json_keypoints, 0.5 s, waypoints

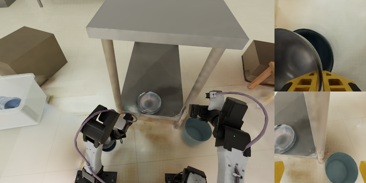R 272 -279 491, 82 -1 -57, -1 -100 0, 94. L 258 180 113, 10 38 -92, 32 -89 -33, 3. Camera -75 19 1036, 62 2 -79, 3 -100 0
{"right": {"points": [173.1, -278.5, 559.5, 272.4, -222.3, 491.4, 271.1, -336.3, 491.0]}, "left": {"points": [246.0, 135.3, 223.1, 262.0, 170.3, 108.9, 254.7, 190.7, 116.4]}}

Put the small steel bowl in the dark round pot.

{"right": {"points": [173.1, -278.5, 559.6, 272.4, -222.2, 491.7, 271.2, -336.2, 491.2]}, "left": {"points": [246.7, 134.1, 224.6, 264.0, 172.6, 111.8, 257.5, 190.3, 118.6]}}
